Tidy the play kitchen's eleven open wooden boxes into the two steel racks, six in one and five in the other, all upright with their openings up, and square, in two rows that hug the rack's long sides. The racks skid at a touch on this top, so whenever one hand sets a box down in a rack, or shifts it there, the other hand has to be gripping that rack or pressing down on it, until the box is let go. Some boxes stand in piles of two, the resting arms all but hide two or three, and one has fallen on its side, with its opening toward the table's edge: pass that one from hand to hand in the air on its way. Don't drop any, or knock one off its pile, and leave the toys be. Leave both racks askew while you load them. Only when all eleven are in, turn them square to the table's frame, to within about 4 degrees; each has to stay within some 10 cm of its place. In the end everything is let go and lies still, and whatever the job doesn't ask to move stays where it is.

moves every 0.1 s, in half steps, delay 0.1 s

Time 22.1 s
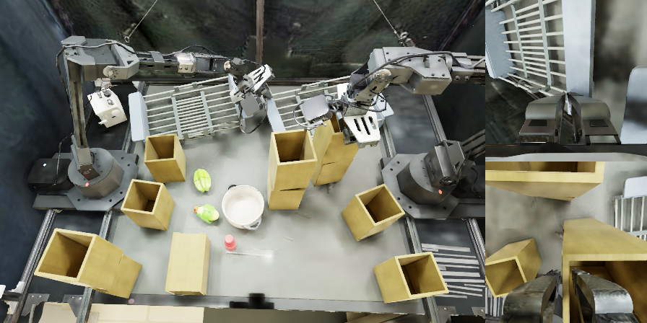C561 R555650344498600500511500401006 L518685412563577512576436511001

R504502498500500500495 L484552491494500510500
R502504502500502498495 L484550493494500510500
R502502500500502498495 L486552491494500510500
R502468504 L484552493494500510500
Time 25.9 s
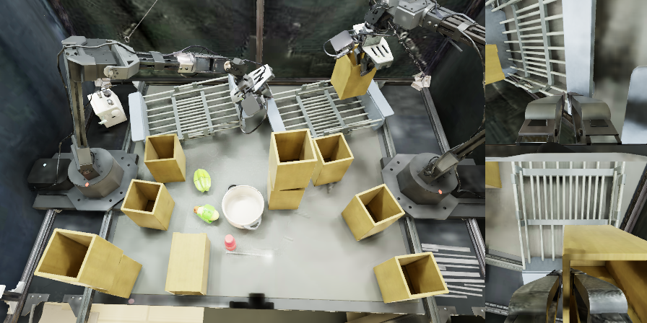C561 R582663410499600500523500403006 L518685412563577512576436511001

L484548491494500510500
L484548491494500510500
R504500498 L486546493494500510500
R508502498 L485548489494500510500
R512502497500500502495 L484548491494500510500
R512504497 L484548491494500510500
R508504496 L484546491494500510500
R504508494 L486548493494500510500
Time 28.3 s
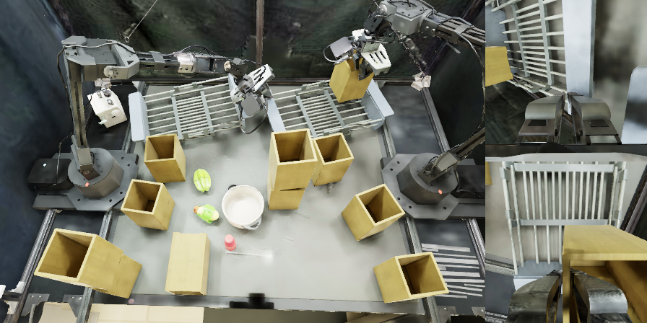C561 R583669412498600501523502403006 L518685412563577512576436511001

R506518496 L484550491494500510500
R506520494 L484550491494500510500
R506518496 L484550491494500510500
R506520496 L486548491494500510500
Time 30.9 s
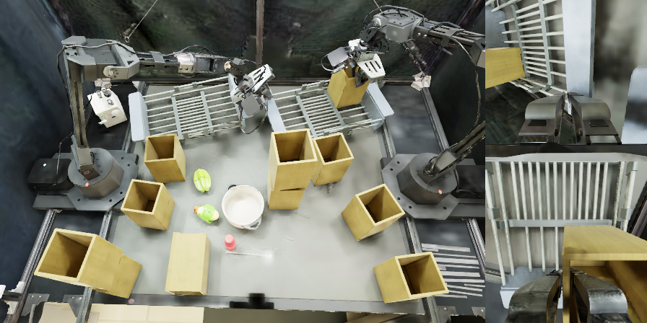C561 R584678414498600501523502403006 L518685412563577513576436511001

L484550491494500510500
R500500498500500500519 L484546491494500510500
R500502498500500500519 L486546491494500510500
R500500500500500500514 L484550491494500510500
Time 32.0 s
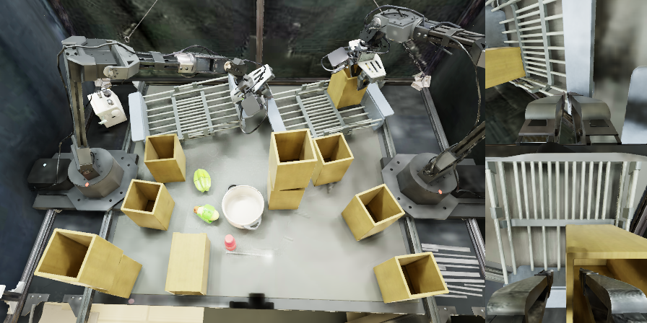C561 R585675413499600499523500403033 L518685412563577513576436511001

R466386464504528502511 L484550491494500510500
R445400434504540502506 L486546491494500510500
R430420417504548502500 L484548491494500510500
R428436409504552502500 L484548491494500510500
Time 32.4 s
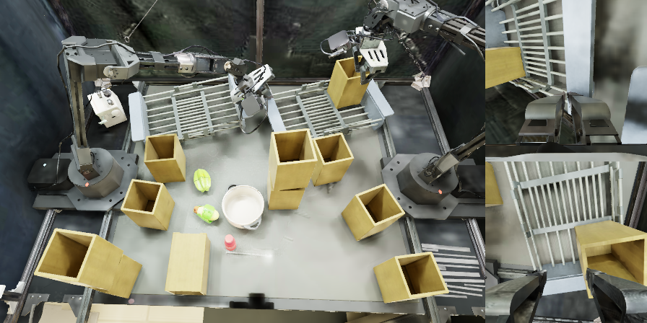C561 R576659400499600500492499400043 L518685412563577513576436511001

R428442409504554502500 L485548489494500510500
R432444409504554502500 L484550491492500510500
R430446411504552502500 L484548491494500510500
R432448409504550502500 L483548489494500510500
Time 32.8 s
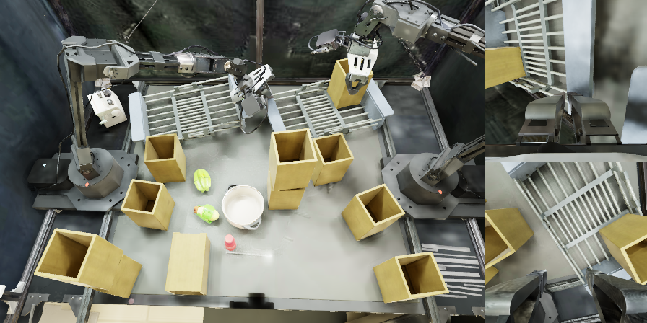C561 R566652386500600500460500408043 L518685412563577513576436512001

R432448409502552502500 L484548491494500510500
R432446409502552504500 L485548489494502510500
R432446409502552504500 L486548491494502510500
R432448409502554504500 L484550491494500510500
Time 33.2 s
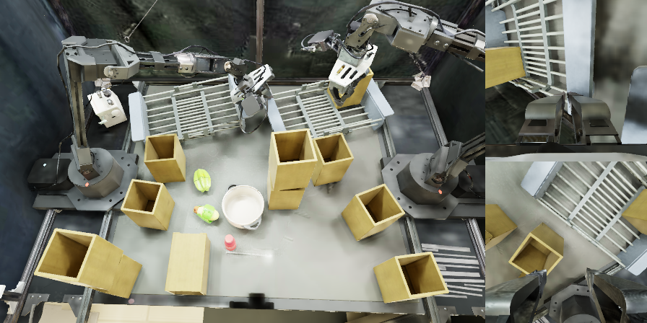C561 R554643367500600500427500432043 L518685412563577513576436511001

R430452405502554502500 L484548491494500510500
R427450403502554502500 L486548491494500510500
R427452401502554500500 L486548491494500510500
R425450399502556502500 L484548491494500510500
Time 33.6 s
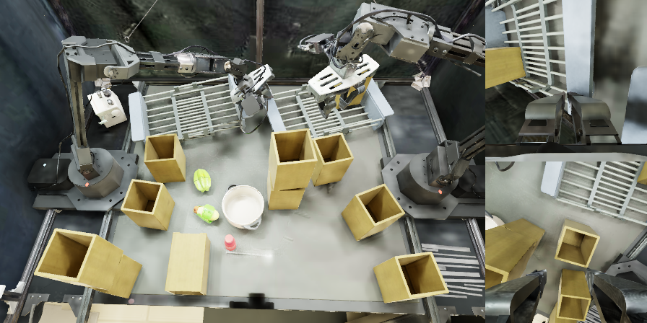C561 R544637352500600500409500460043 L518685412563577512576436511001

R425450395502558502500 L486548491494500510500
R442482419500544502500 L484550491494500510500
R459514444500528502500 L486546491494500510500
R475516473502514502500 L484548491494500510500
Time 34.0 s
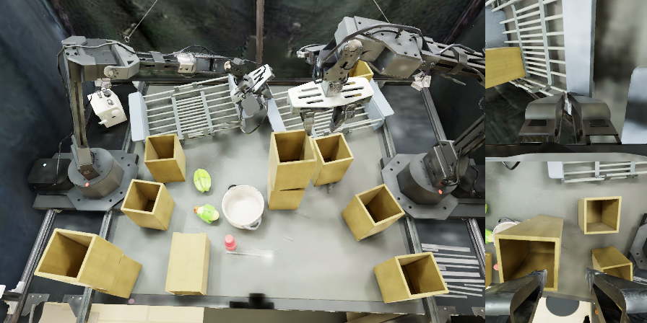C561 R534633337500600499401500488043 L518685412563577512576436511001

R488508491502506502500 L486546491494500510500
R496504494 L486548491494500510500
R498500496 L484548491494500510500
L483548489494500510500
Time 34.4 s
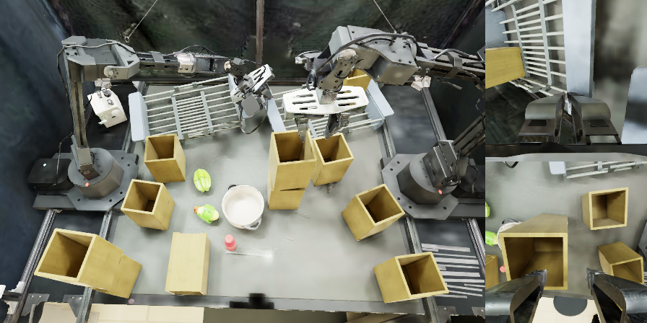C561 R532634336500600500400500491043 L518685412563577513576436511001

R498500496 L484548493494500510500
L486548491494500510500
L486546491494500510500
L484548491494500510500
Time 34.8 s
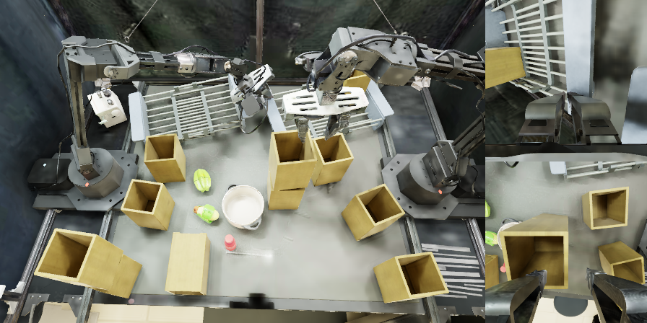C561 R532634336499600500400499491043 L518685412563577513576436511001

L483550489494500510500
L484548493494500510500
L486546491494500510500
L486548491494500510500
L486546491494500510500
L484548491494500510500
L483548489494500510500
R500522500 L485548489494500510500
R500546500 L485548489494500510500
R500560500500500500490 L484550491492500510500
R502558500500500502490 L484550491494500510500
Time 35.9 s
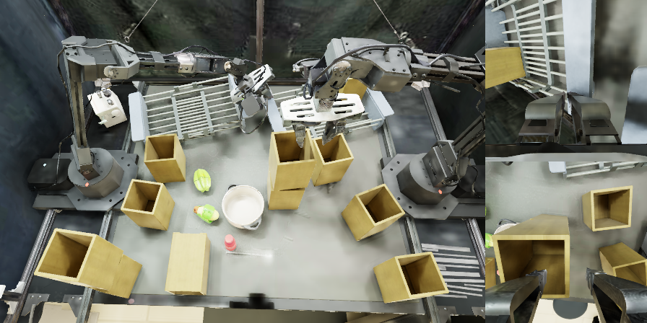C561 R532643336501600500400501491037 L518685412563577513576436511001

R504550502500500504485 L484548491494500510500
R504546502500500504490 L484546491494500510500
R504524502500500504495 L485548489494502510500
R502504502 L486548491494500510500
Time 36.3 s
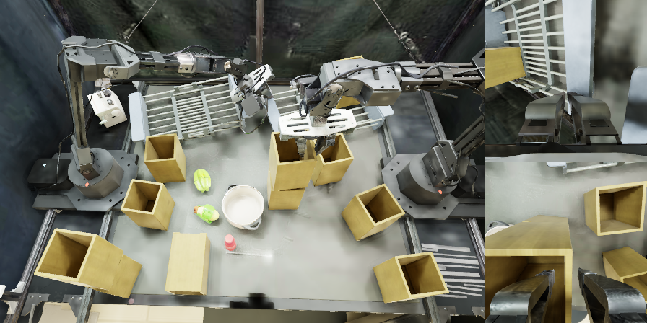C561 R532651336501600500400501491025 L518685412563577513576436512001

R502492502 L484548491494500510500
R502492502 L486546491494500510500
R502490504500500504476 L486548491494500510500
R502492502500500502476 L486548491494500510500
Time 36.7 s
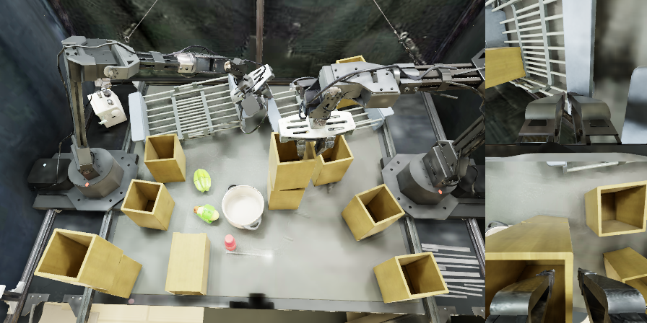C561 R532651336500600500400500491012 L518685412563577513576436512001

R502492502500500502489 L483550489495500512500
R502494502500500502495 L486546491494500510500
R502496502500500502495 L484548491494500510500
R498496502500500502495 L484548491494500510500
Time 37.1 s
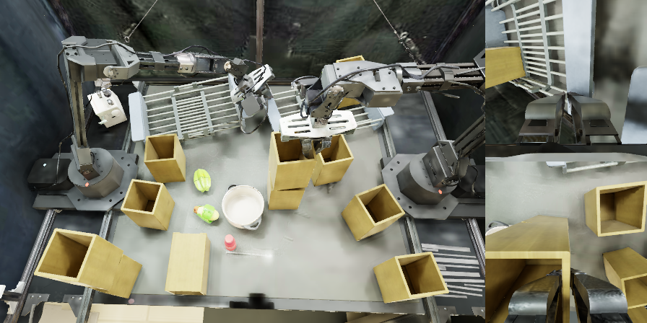C561 R532651336500600500400500491006 L518685412563577513576436512001

R500462504 L485548489494502510500
R502428508500504500495 L484548491494502510500
R516418541500526502495 L484550491494500510500
R530428579500548502495 L483548489494500510500
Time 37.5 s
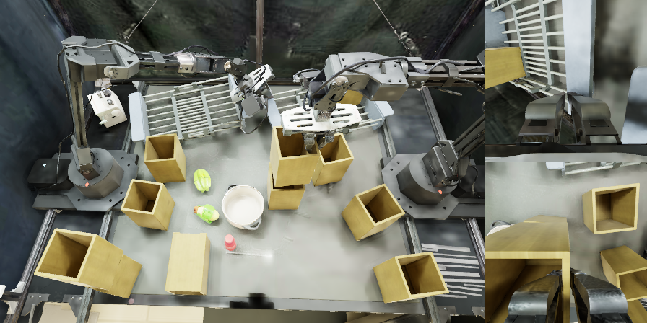C561 R534643337501600501400501494006 L518685412563577513576436511001

R537452606500564502495 L484548491494500510500
R541472616500568502495 L486548491494502510500
R541490614500568502495 L484548491494500510500
R543500612500568500495 L484548491494500510500
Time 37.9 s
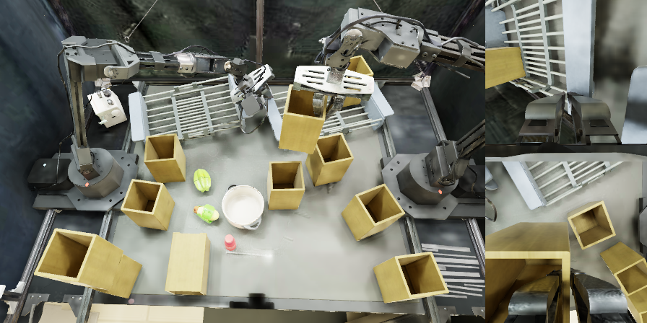C561 R541636356499600501406499534006 L518685412563577513576436511001

R543512612500568500495 L484548491494500510500
R541520612500568500495 L484548491494500510500
R543528614500568498495 L486546491494500510500
R541534616500568498495 L484548493494500510500
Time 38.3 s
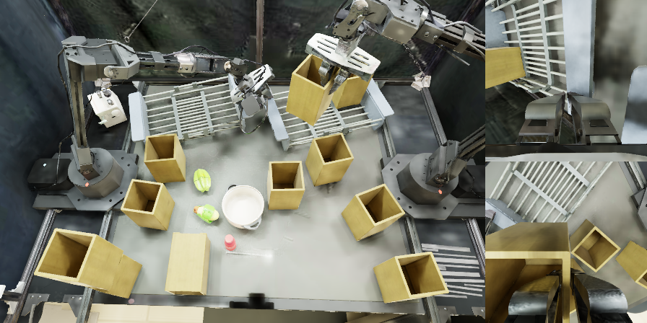C561 R548638376499600501429498570006 L518685412563577513576436511001

R539546616498568498495 L484550491494500510500
R540556618498570498495 L484550491494500510500
R537580608498562498495 L484548491494500510500
R537598596498554498495 L484548491494500510500
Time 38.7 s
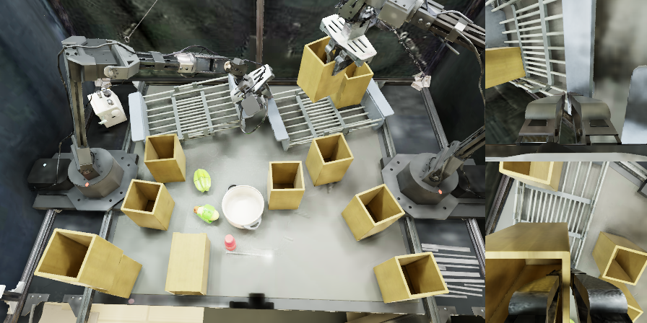C561 R555646397498600502463498593006 L518685412563577513576436511001

R525602561496532496495 L484548491494500510500
R517598529496514496495 L484546493494500510500
R508566508496504496495 L484548491494500510500
R502534502 L483550489494500510500
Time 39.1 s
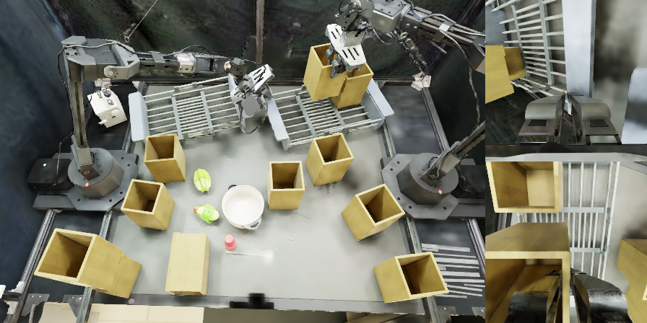C561 R558660404499600502477498597006 L518685412563577513576436511001

R502518500 L484548491494500510500
R502514500 L484548491494500510500
R502512502 L486548491494500510500
R502512502 L484548491494500510500
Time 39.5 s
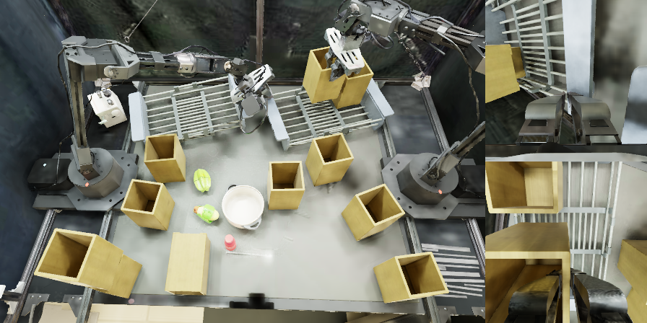C561 R559661404499600501477499597006 L518685412563577513576436511001

R502508502 L484548491494500510500
R502504502 L484550491494500510500
L486546491494500510500
L484548491494500510500
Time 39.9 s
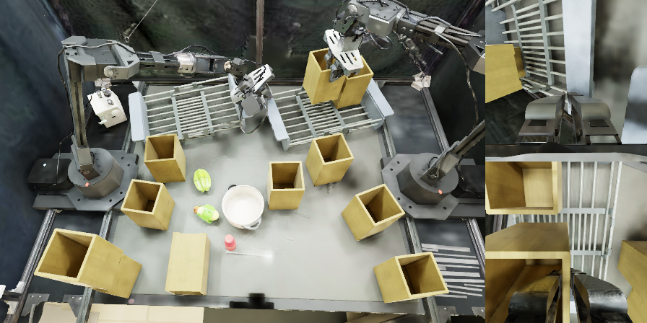C561 R559662404500600500477500597006 L518685412563577513576436511001

L483548489494500510500
L484548491494500510500
R504504498 L483550489494500510500
R508506496 L483550489494500510500
R506518498 L483548489494502510500
R504526500 L484546491494500510500
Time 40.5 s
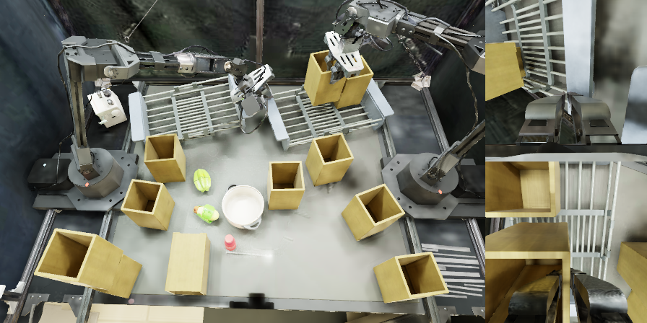C561 R560665404501600499477501597006 L518685412563577513576436511001

R500530500 L484548491494500510500
R500534500 L483548489494500510500
R500538506 L484546491494500510500
R501540512 L484548491494500510500
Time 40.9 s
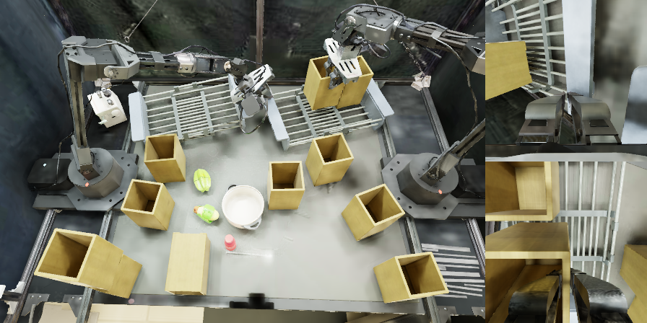C561 R560671404500600500478500598006 L518685412563577513576436511001

R503540514 L486546491494500510500
R503536516 L483550489495500512500
R500534510 L484548491494500510500
R500528506 L485548489494500510500
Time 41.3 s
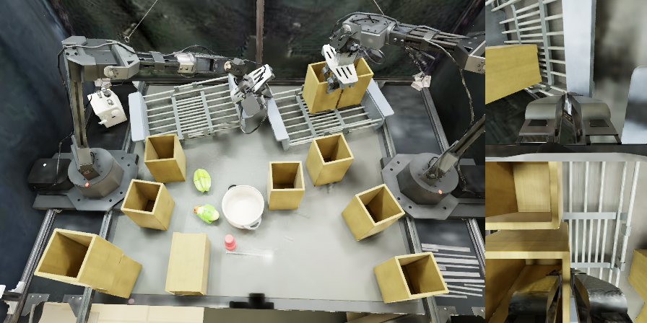C561 R560677407500600500478500598006 L518685412563577513576436511001

R500518502 L483550489495502512500
R500506502 L484548491494500510500
L484548491494500510500
L484550491492500510500
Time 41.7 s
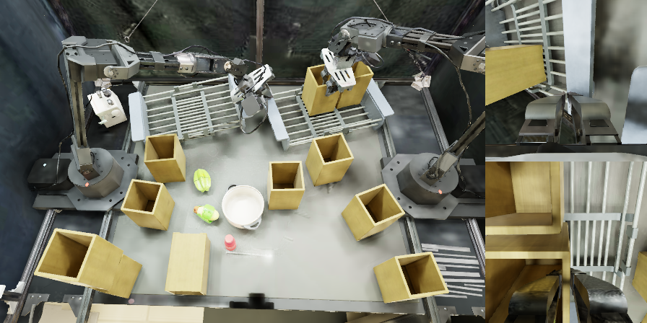C561 R560679407500600500478500598006 L518685412563577513576436511001

L484548491494500510500
L484548491494500510500
L484548491494500510500
L484548491494500510500
L484548491494500510500
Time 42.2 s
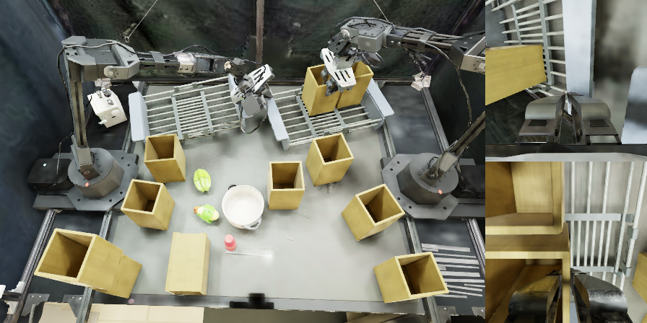C561 R560679407500600500477500597006 L518685412563577513576436511001

L483548489494502510500
L483548489494502510500
L486546491494500510500
L484550491494500510500
L484548491494500510500
L483550489495500512500
R502500500500502502519 L484548491494500510500
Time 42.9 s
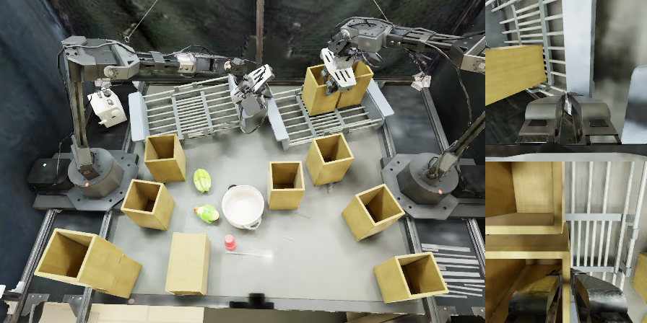C561 R560680407500600500477500597008 L518685412563577513576436511001

R502500500500502500519 L485548489494500510500
R502500500500500500514 L484548491494500510500
L484548491494500510500
L484548491494500510500
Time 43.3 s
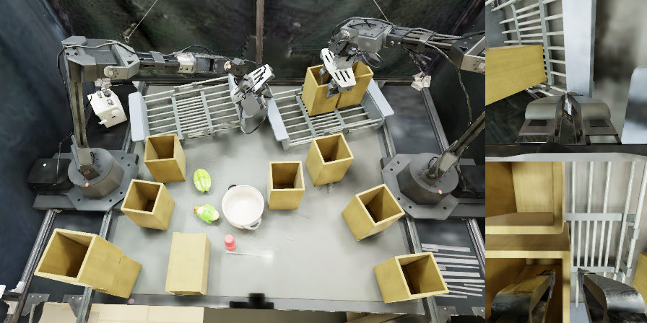C561 R560680407500600500477500597024 L518685412563577513576436511001

L484548491494502510500
L486546491494500510500
R500470500500500500510 L484548491494500510500
R500438500500500500510 L483548489494500510500
R478400503504492506515 L486546491494500510500
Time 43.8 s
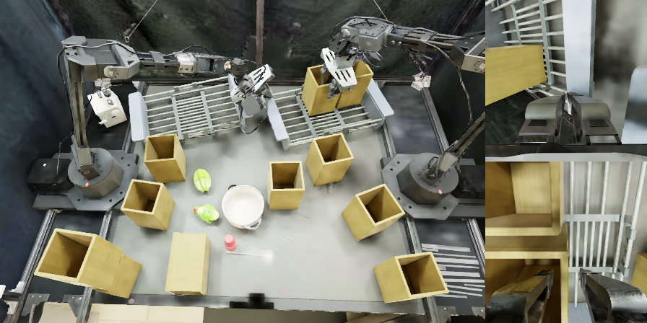C561 R561674406501600500477501597035 L518685412563577513576436511001

R460380502510484510511 L484550491494500510500
R426384497517466517505 L485520489492500510500
R395394491523450523500 L486488491494500510500
R377418492527442527500 L469468481494500510505
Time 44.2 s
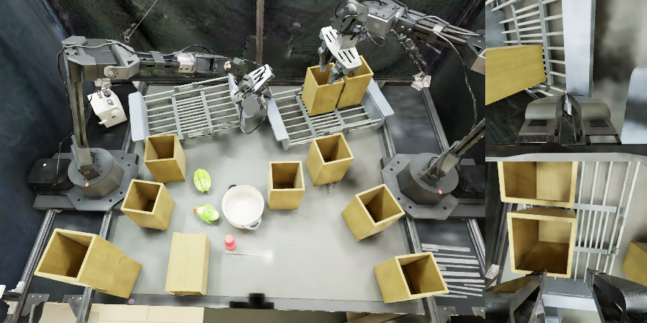C561 R552658407493600506462491592043 L517685411561579511578438512001

R371436490527440529500 L461446474496500506500
R371466492527440529489 L442430451494490504505
R371490492527440529489 L426426425492482506505
R369520490527440529484 L417434400492478508506
